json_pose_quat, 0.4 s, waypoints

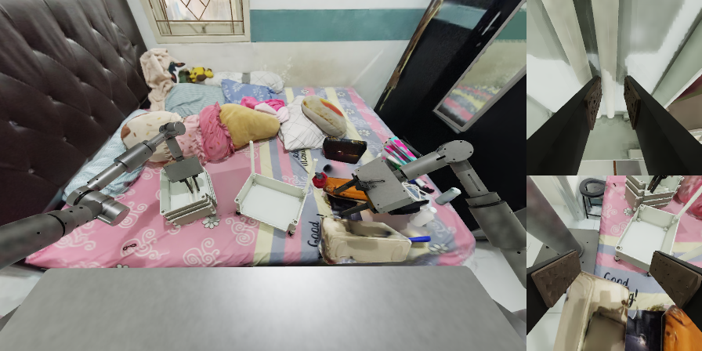R 387 -270 293, -4 71 -70, 100 5 0, 77. L 587 334 92, -36 -23 -90, 39 -92 7, 24. Base. Head 0 49. Camera 82 -2 774, 66 -1 -75, -1 -100 0
{"right": {"position": [0.387, -0.270, 0.293], "rotation": [0.279, -0.635, -0.670, -0.265], "gripper": 0.077}, "left": {"position": [0.587, 0.334, 0.092], "rotation": [0.080, 0.957, 0.189, -0.205], "gripper": 0.024}, "base": [0.000, 0.000, 0.000], "head": [0.000, 0.850]}

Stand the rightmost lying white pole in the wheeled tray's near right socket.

{"right": {"gripper": 0.078}, "left": {"position": [0.587, 0.333, 0.086]}}
